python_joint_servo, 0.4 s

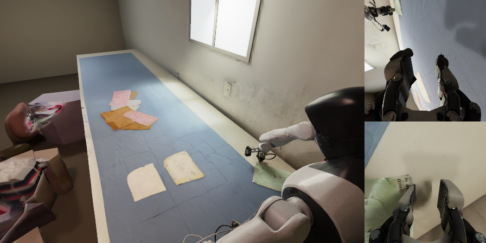R joints 18 -82 -83 -60 34 -11 31, 545 -314 16, 20 -19 -96, 68 -68 27, 35. L joints 94 -4 -29 -119 150 29 -4, 190 196 65, 45 -77 -45, -22 39 -89, 33. Camera -166 680 1077, 76 -35 -55, -42 -91 0
right.servo_j([0.319, -1.434, -1.444, -1.043, 0.592, -0.185, 0.548])
right.gripper.move(0.035)
left.servo_j([1.645, -0.073, -0.505, -2.080, 2.624, 0.500, -0.068])
left.gripper.move(0.033)

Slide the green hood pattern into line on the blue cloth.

right.servo_j([0.354, -1.455, -1.444, -1.127, 0.561, -0.169, 0.511])
right.gripper.move(0.036)
left.gripper.move(0.034)
